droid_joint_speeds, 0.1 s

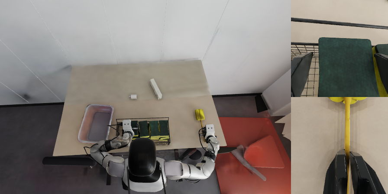R joints -4 -62 -11 29 38 25 38, 283 -400 25, 70 8 -71, 12 -99 0, 5. L joints -41 56 -43 -50 -105 14 86, 282 99 113, 80 -7 -60, 2 -99 15, 73. Camera -82 -21 1110, 50 3 -86, 3 -100 -2

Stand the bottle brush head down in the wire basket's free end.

[0.02, 0.00, -0.01, -0.03, 0.00, 0.00, -0.02, 1.00, -0.15, 0.14, -0.23, -0.02, 0.01, -0.21, -0.05, 0.09]
